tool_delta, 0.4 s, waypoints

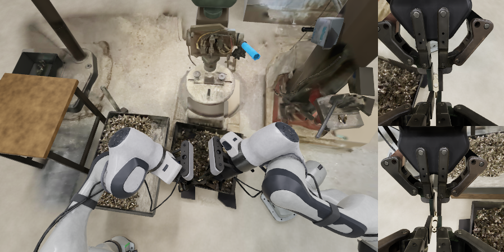R 23 770 134, -62 76 -20, -1 25 97, 10. L -5 777 133, 56 80 -20, 0 -24 -97, 7. Camera 1319, -3 91 41, 100 4 0

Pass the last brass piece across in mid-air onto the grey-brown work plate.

R499501498499500500490 L499501500500500500518
